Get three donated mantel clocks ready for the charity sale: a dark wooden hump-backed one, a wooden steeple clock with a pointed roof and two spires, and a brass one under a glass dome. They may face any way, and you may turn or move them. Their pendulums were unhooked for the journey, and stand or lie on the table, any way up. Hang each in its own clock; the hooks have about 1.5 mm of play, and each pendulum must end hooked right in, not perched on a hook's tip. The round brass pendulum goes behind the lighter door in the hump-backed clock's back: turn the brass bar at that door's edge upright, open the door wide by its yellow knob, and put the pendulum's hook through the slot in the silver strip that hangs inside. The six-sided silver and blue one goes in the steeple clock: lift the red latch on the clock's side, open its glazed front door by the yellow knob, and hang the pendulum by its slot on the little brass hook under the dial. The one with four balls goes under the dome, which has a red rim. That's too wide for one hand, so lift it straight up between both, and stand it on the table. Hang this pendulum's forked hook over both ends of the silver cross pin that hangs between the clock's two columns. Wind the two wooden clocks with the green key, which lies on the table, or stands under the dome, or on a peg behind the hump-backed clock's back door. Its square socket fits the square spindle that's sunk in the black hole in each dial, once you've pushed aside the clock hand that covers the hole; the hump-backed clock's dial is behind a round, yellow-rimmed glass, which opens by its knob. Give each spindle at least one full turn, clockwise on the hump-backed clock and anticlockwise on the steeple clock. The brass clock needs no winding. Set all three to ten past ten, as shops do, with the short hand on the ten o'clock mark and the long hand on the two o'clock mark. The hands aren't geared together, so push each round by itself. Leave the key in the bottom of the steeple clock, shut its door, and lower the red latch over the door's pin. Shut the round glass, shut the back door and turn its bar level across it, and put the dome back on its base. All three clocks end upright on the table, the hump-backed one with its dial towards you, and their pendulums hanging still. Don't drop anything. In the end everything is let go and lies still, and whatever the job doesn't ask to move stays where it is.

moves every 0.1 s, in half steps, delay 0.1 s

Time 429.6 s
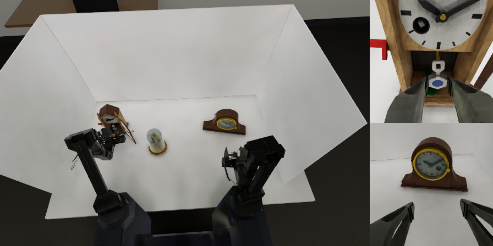C558 R556733363495533594600497506066 L390760406496526597600498505027

L504496510
L503498508
L503498506
L505498503
L505500503
L503498504
L503498504
hold
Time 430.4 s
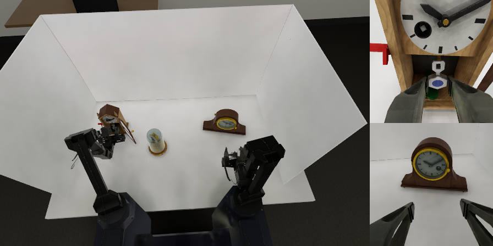C558 R556733363495533594600497506066 L389760407495525597600498505027

hold
hold
L502498500
L504498501
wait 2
L500500500
L498500502
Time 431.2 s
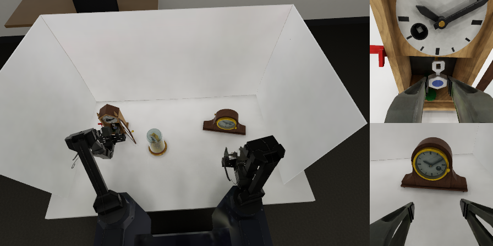C558 R556733363495533594600497506066 L390760407496525597600498505027

hold
L499500504
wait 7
L500502502
hold
L500504502
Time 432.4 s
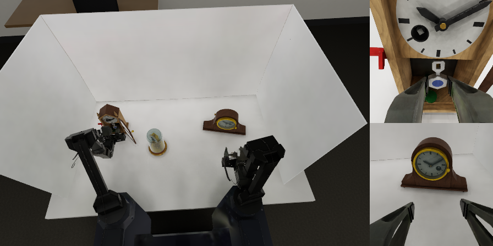C558 R556733363495533594600497506066 L390759408496525597600498505027

L498502502
L499502504
L501504504
L501502504
L501502504
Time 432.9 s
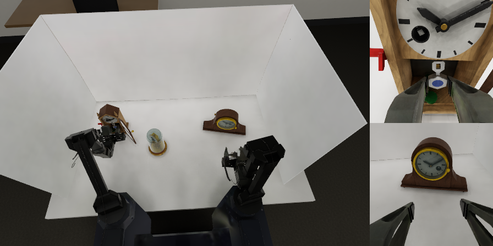C558 R556733363495533594600497506066 L390759409495525597600498505027

L501504504
L501500504
L501502504
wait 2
L502504500
hold
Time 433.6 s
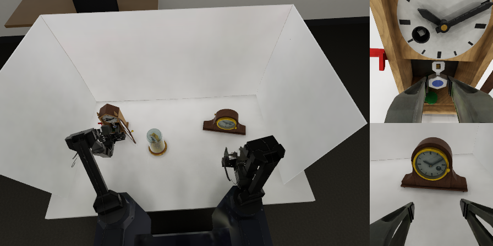C558 R556733363495533594600497506066 L390759409496524597600498505027

L502502500
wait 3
L502502498
L501502494
L501502492
L500502490
L500500486
L499502482
L499504480
L495502481
L497500484
